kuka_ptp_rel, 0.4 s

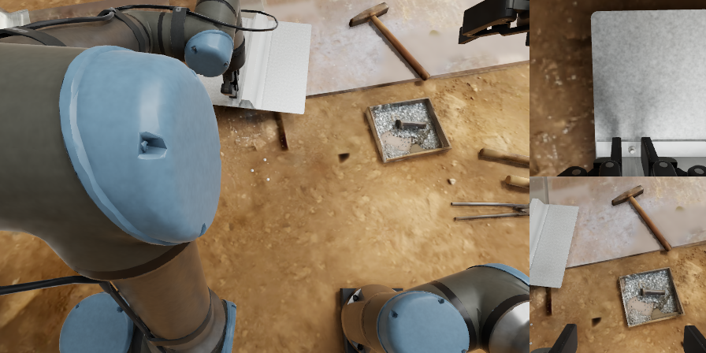R joints -74 -55 -110 -78 83 16, 379 -314 438, 48 0 -88, -2 -100 -1, 87. L joints -94 -112 -105 -55 89 -87, 555 74 77, -1 0 -100, 99 -12 -1, 19. Camera 57 0 758, 35 -1 -94, 0 -100 1

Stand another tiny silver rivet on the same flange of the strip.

L: PTP_REL {A1 2.25, A2 9.06, A3 -6.84, A4 -2.30, A5 0.05, A6 2.28}
L: GRIP(18.8)
